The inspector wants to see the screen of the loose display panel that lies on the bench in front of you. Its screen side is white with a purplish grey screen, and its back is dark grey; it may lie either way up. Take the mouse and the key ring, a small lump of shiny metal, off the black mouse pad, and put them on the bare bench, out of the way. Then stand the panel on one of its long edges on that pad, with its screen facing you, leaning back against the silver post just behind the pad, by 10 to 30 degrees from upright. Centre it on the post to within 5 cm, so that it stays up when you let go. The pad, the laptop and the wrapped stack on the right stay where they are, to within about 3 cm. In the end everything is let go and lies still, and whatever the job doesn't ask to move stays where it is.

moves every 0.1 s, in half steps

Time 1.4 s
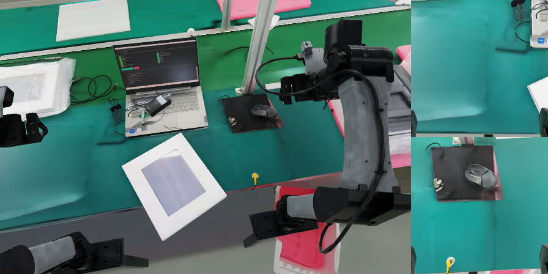C561 R566626356492589546599502513098 L390625325491587548598500519098

R502526514500486500500
R501552531498472500500
R501556533498468500500
R498562536498462500500
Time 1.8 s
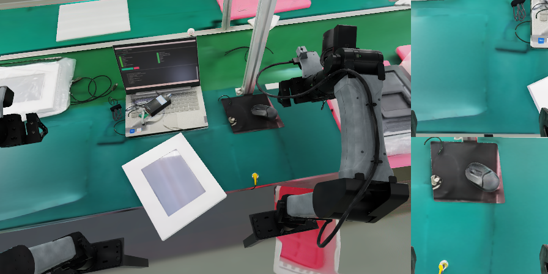C561 R567634360489589543598502522098 L390625325491587548598500519098

R498564538502456500500
R496556534500460500500
R494560534500456500500
R496562540502454500500
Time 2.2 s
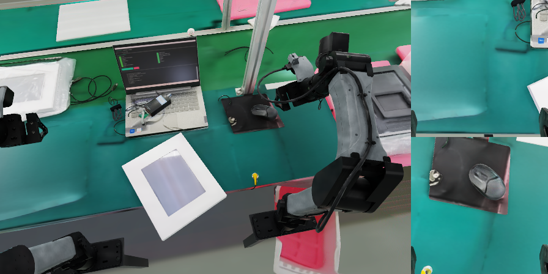C561 R568644366482590540592501539098 L390625325491587548598500519098

R496558534502458500500
R496562534502456500500
R498564538504454501500
R498556534502458502500
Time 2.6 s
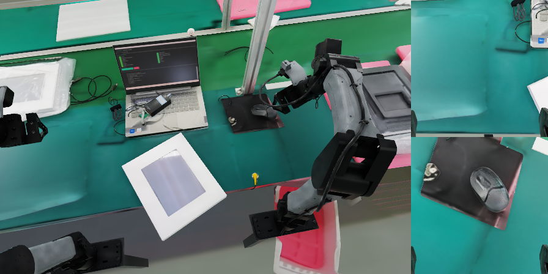C561 R568653371476590536584501555098 L390625325491587548598500519098

R496564534500456502500
R498564538504454503500
R498552538506460501500
R500552538506458501500
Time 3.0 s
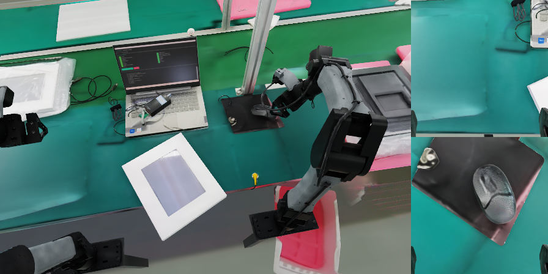C561 R569666376469591526572504570098 L390625325491587548598500519098

R499546542508458501500
R502542547510460502500
R502520539512472502500
R502510535514476502500
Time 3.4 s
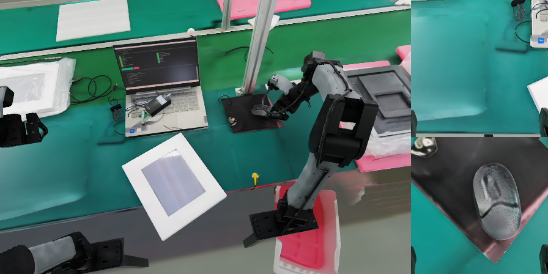C561 R569676380465592518557506582098 L390625325491587548598500519098

R502506535513478504500
R504510535512478504500
R503512533510480504500
R503506529510484504500
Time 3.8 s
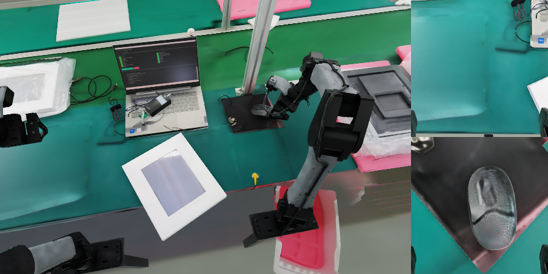C561 R569679383463592516550505586098 L390625325491587548598500519098

R502502527510486504500
R502502527508488503500
R502504527508488503500
R502504525508488503500
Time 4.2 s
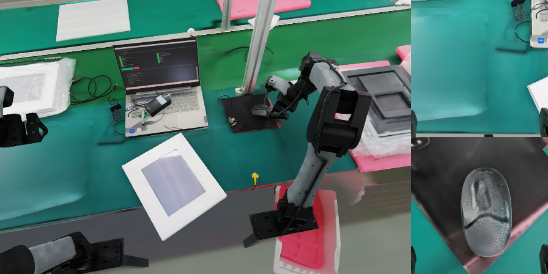C561 R569682385463592515545504589098 L390625325491587548598500519098

R501500518506490503500
R501494516508494503500
R500490514507496505500
R500490512505496505500
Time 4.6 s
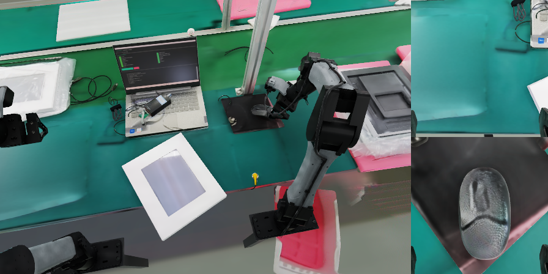C561 R569683386462592514543504590098 L390625325491587548598500519098

R500490512505498505500
R500490512505498505500
R500492510
R501496506
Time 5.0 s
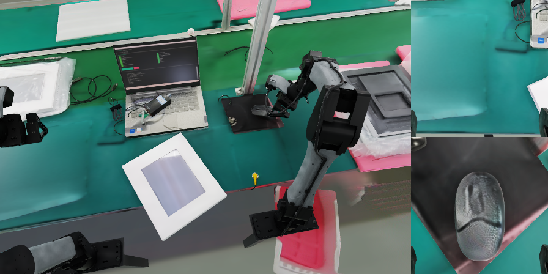C561 R569682387461591516542502591098 L390625325491587548598500519098

hold
hold
hold
hold
R491526505
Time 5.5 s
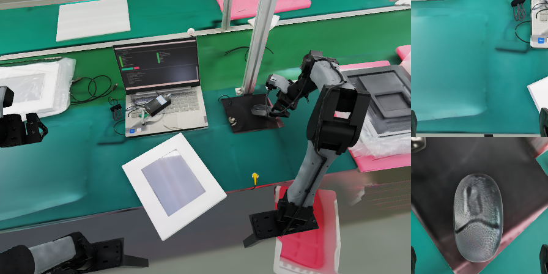C561 R569681388460590517542502591098 L390625325491587548598500519098

R485548506
R479560503
R474564488492500501500
R472556487492500501500
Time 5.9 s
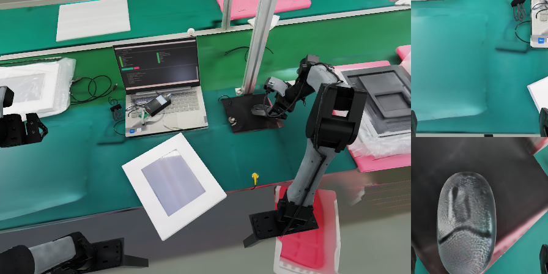C561 R569688390461590519542499591098 L390625325491587548598500519098

R471548489492500501500
R476542488492502501500
R478536486492502501500
R478532486492502501500
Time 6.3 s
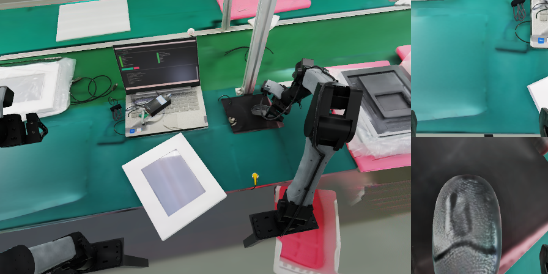C561 R567692391460590519542500591098 L390625325491587548598500519098

R478532488494500499500
R478534488494500499500
R478536486492500499500
R480532485492502499500
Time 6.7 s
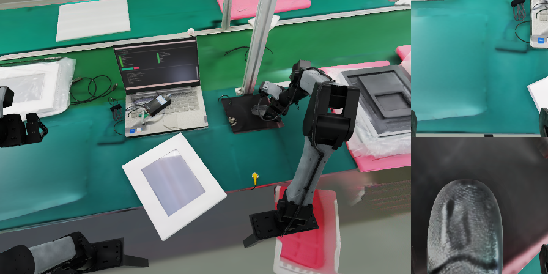C561 R566695391460590519542499591098 L390625325491587548598500519098

R485528483492502499500
R486522484492500499500
R488518486492500499500
R488518486494500499500
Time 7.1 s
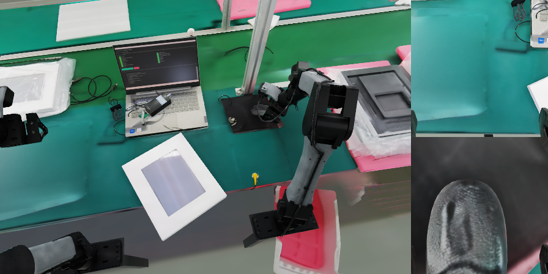C561 R565696391460590519542500591098 L390625325491587548598500519098

R488516486494500499500
R490514486
R495508493
R501504496
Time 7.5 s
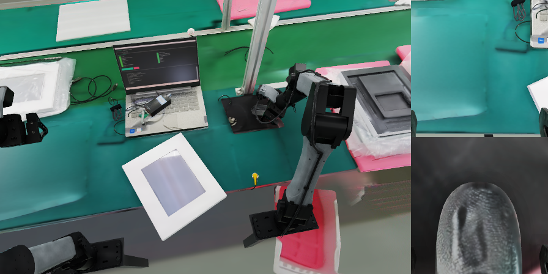C561 R564697390460590516542502591098 L390625325491587548598500519098

hold
hold
hold
R500500502500500500460
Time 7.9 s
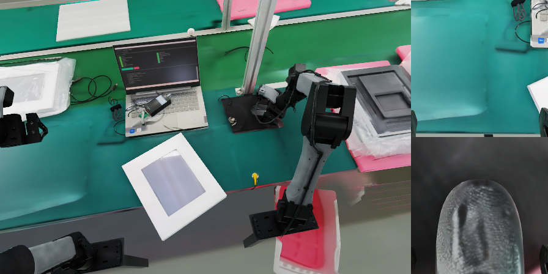C561 R564698389460590516542502591088 L390625325491587548598500519098

R500500502500500500460
R500498502500500500473
R500498500500500500488
R500498502500500500489
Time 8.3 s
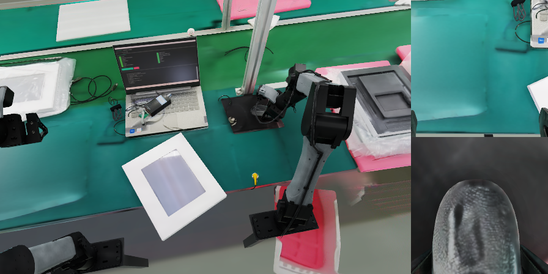C561 R564698389460590516542502591062 L390625325491587548598500519098

R500498502500500500489
R506458489500502500490
R514416478500506500490
R542410477504520499490
R568410493515532496490
